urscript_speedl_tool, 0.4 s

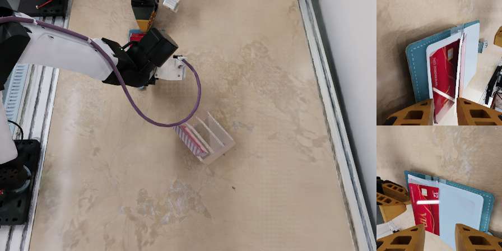R -95 702 542, 5 68 73, -8 73 -68, 24. L -121 723 670, -6 62 -79, -5 -79 -61, 16. Camera 753, 1 90 44, 100 -1 0

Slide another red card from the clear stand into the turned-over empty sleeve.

speedl(in_tool([0.000, 0.000, 0.000, 0.00, 0.00, 0.00]), a=5) # right
rq_move(191) # right
speedl(in_tool([0.000, 0.016, -0.005, 0.01, 0.01, -0.02]), a=5) # left
rq_move(212) # left
